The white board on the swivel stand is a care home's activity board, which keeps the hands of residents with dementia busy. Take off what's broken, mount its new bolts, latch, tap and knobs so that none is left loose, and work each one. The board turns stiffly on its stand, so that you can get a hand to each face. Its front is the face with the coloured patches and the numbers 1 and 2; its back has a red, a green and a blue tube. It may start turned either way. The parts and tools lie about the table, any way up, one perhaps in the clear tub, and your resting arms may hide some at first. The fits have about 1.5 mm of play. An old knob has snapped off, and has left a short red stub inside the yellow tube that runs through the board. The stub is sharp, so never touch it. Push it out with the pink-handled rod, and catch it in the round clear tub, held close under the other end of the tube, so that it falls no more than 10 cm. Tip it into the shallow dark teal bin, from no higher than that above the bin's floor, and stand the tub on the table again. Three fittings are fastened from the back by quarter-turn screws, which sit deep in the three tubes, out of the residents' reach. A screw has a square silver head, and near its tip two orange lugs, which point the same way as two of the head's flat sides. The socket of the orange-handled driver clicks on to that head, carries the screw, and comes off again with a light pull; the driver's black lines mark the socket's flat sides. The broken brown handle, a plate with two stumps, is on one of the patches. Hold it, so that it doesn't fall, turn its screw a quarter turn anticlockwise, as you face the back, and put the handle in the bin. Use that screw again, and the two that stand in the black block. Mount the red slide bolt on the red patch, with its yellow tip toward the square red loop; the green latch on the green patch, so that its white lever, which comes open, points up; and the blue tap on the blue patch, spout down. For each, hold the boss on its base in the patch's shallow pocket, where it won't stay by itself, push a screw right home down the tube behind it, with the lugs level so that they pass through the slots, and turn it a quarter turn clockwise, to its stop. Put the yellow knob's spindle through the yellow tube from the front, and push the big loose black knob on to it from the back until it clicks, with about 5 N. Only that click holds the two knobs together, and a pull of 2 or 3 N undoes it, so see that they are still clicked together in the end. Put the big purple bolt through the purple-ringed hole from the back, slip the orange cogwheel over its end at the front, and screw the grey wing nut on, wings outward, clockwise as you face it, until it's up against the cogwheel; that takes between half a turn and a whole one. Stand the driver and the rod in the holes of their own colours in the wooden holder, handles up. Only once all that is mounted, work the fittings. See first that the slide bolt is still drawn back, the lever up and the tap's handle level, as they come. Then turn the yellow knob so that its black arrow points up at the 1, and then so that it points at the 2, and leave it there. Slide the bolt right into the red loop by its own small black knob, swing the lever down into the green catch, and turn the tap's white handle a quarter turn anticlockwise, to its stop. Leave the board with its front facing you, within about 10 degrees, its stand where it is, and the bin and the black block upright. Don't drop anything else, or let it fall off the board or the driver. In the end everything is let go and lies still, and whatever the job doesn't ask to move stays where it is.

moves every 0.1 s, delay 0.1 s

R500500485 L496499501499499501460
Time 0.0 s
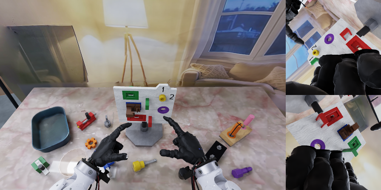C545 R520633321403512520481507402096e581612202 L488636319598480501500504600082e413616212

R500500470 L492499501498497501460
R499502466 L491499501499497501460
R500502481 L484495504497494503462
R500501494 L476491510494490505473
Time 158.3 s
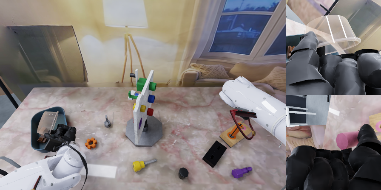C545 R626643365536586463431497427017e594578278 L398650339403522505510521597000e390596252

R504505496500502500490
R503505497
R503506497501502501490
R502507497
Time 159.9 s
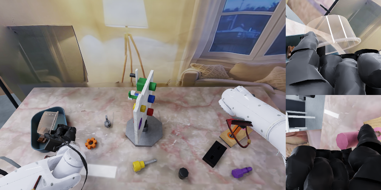C545 R628653363534586463429498430017e591582278 L398650339403522505510521597000e390596252

R499507499
R500506500
R500504500
R500502500
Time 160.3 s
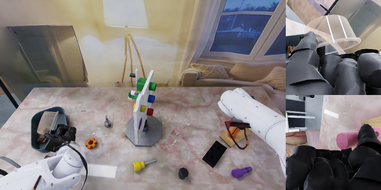C545 R628654363534586463429498430017e590583278 L398650339403522505510521597000e390596252

hold
hold
hold
R499501500500501501521 L499500500500500498500
R499501500500501501521 L498500499500500495500
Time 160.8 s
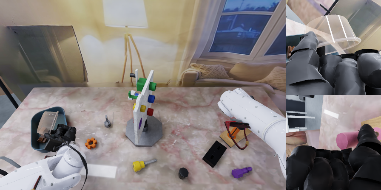C545 R628655363534586462428498430024e590583278 L397650339403524505510521597000e389595251

R499500500500500500516 L496499499501500490500
L494500499501500487500
R500497501 L491499499501500484500
R500496501 L490498499501500482500
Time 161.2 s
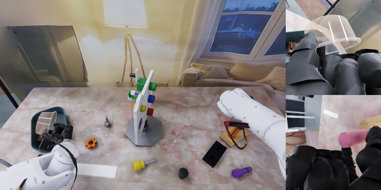C545 R628655363534586463428497430033e590583279 L395651339408540505513518597000e385591249

R497489504 L489497499501500481500
R493483507 L490497499501500481500
R486483510500497501500 L490497499501500481500
R480486510500495502500 L490497499501500481500
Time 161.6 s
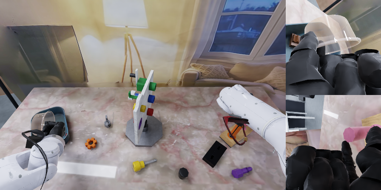C545 R624649365534587463430497429033e591581279 L391651339425566505518513598000e378581243

R472497506499491504500 L489497499502500482500
R467507503499488506500 L489497499502500482500
R478508500499491504500 L493498498501500489500
R480512496499491504500 L494497499501500491500
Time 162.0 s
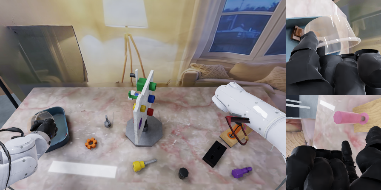C545 R614651367533588467440492420033e593581277 L387650339441580507520507598000e374573240

R475517494499489506500 L497500499500500487500
R473520492499489506500 L492498499500500488500
R474519490500489506500 L492495499501500490500
R473519488500488506500 L492494499501499489500
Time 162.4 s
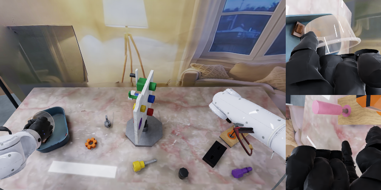C545 R604657365531591471453488413033e597583273 L386649338454589507521503598000e372568238

R475518487500489506500 L493493500501499490500
R475517484501489506500 L493484500501500493500
R475517479502488507500 L495476499500500494500
R479515480501489506500 L497476500500500496500
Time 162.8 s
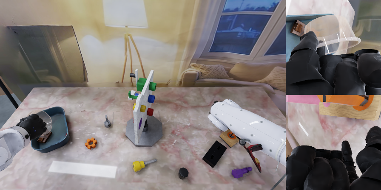C545 R594663360526594478469487406033e602583266 L383644338465594506520501598000e371561235

R483513475502489505500 L500473502
R483511470504488505500 L502469501
R487510472503490504500 L501472502
R491507469503490503500 L501481501
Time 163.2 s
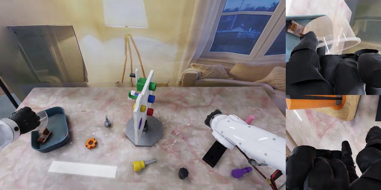C545 R587667350522597487484490402033e608582257 L383633338466594507521500598000e370554233

R495502465505488502500 L502487500
R498504464503489501500e517490470 L502488500
R501502464502490499500e514488472 L501493501
R504498463503490498500 L501497500
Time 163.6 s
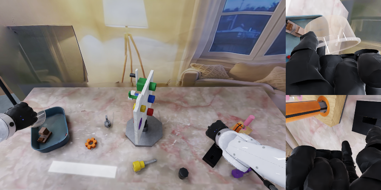C545 R586667338522597497500497400033e615577246 L383630338466594507521500598000e370551232

R508497461504490497500
R509499460502490496500
R510499460501490495500
R511498463501491495500
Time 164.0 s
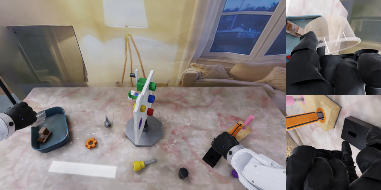C545 R590665322528596507516502401033e619568237 L383629338466594507521500598000e370550232

R508500474500494496500
R506501479499495496500
R505500481500495497500
R506501481500496497500
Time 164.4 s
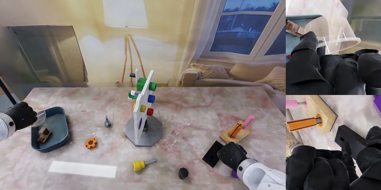C545 R592664315532594509523502403033e621563233 L383629338467594507521500598000e370550232

R505501484499496497500
R503500487499497498500
R503500490500498498500
R502501491
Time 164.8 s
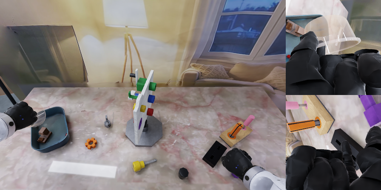C545 R594664310535593511527501404033e621560231 L383629338467594507521500598000e370550232

R502501491499498499500
R503501491499497498500
R503501491500497498500
R502501492
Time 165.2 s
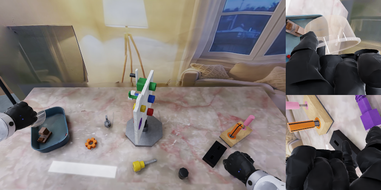C545 R595664308537592512530501405033e622558230 L383629338467594507521500598000e370550232

R501501495
R500501498
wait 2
L504502501500501499500e500501501
L514506504500504496500e500507503
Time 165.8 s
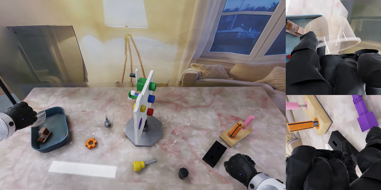C545 R595664307537592512530500405033e622558229 L384629338467594507521500598000e370552233

L529514506499508493500e500515506
L541520507498511490500e501523508
L551523506498512486500e502530508
L556525503498513483500e504537504
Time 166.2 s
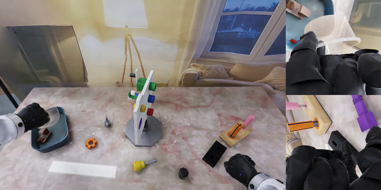C545 R595664307537592512530500405033e622558229 L400635341482598510535497594000e371559234

L558528496497512481500e507544498
L553529489497510479500e510547491
L546526484497508476500e513548483
L533524478497504475500e517547475
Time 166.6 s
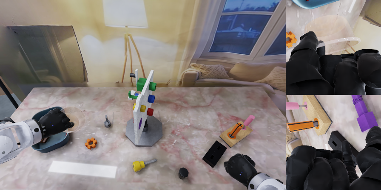C545 R595664307537592512530500405033e622558229 L424645337517598507548485587000e375578230

L519523473497500476500e520543466
L504523466496497477500e523538458
L489523460495493478500e525531452
L475523455495490480500e527522449
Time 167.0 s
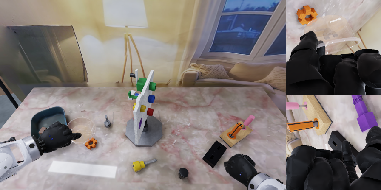C545 R595664307537592512530500405033e622558229 L427651327544589504540476588000e383590217

L466523449495488483500e528514448
L461521445495487486500e528506449
L459518443495487489500e526500453
L461514445495488492500e524495459
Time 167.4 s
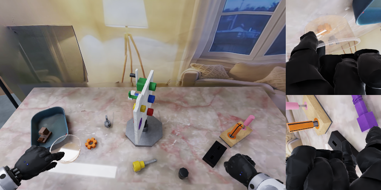C545 R595664307537592512530500405033e622558229 L412658304562578509519474595000e394595197

L466510451495489494500e520493466
L474507461497492496500e516493475
L484505475498495498500e510495485
L493503488498497499500e504498493
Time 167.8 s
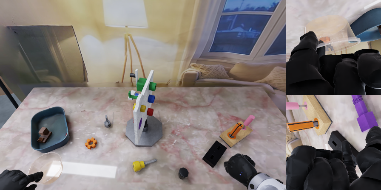C545 R595664307537592512530500405033e622558229 L403660292565575512509477597000e399593188

L498502496
L500501498
L501501498
L501501498
L501501498
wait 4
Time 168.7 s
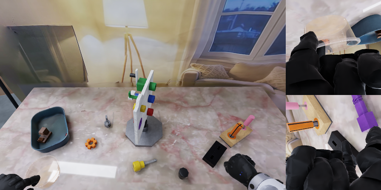C545 R595664307537592512530500405033e622558229 L403660291565575512508478597000e400593187

R502503501500500500521 L500503500
R503507501500500500521 L500506500
R507514501500501499511 L500512500
R509518501 L499515501
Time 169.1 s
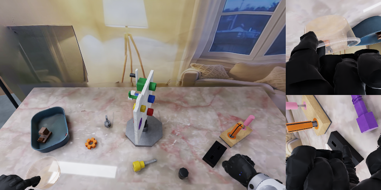C545 R596668307537592512530500405053e621560230 L403663291565575512508478597000e400594188

R507513501 L499510501
R506511501 L499508501
R506511502 L500508501
R506512501 L500509501
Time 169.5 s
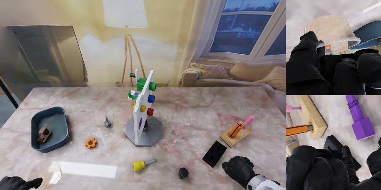C545 R598672308537592512530500405053e621563232 L403667291565575512507478597000e400595189

R506509501 L500507502
R505508500 L499505502
R505507500 L499504501
R504507500 L499505501
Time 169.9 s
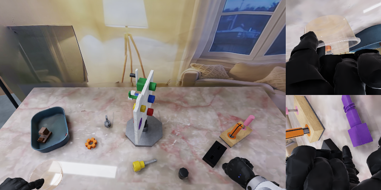C545 R600675308537592512530500405053e620566233 L403669291565575512507478597000e400596191

R503505501 L500504501
R503505501 L500503501
R503505501 L499503500
R502503500 L499503500
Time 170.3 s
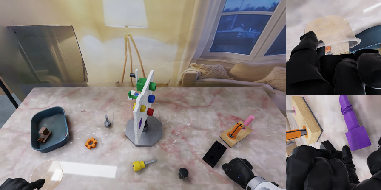C545 R600677309537592512530500405053e620567233 L403670291565575512507477597000e400597191

L499502500
hold
hold
R501500500501500499460 L499501500500501501528
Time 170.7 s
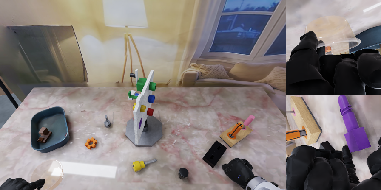C545 R600677309537592512530500405053e620567233 L403670291565575512507477597000e400597191

R501500500501500499460 L500501500500501501528
R500500499500500500470 L500500501500500500519
R501500500500500500474
R501500500500500500474
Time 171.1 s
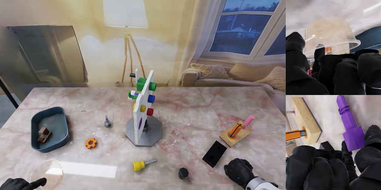C545 R600677308538592513530501405030e620567233 L403670291565575512508478597026e400597191

R501500500500500500474
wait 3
L500498500
L500496500
L500488500
